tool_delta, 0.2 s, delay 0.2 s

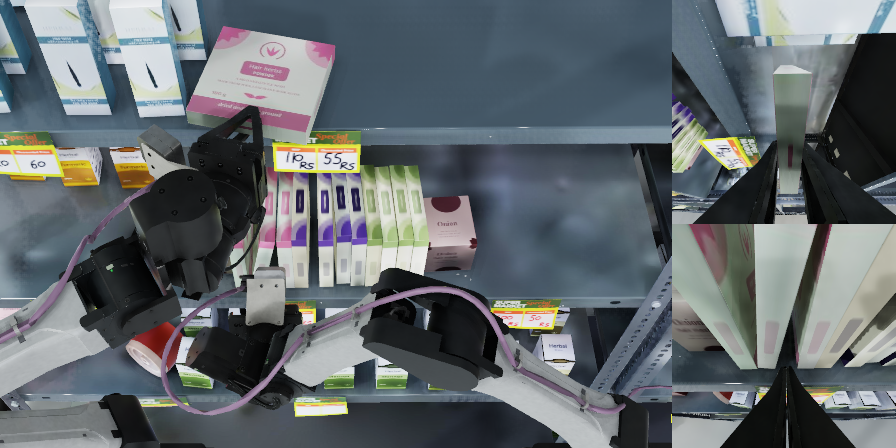R -97 1084 611, 1 34 94, 100 -2 0, 0. L -90 672 582, 24 0 97, 1 -100 0, 21. Camera 1103, 0 83 56, 100 0 0

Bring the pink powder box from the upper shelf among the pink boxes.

R508502515501499499513 L500500500500500500490
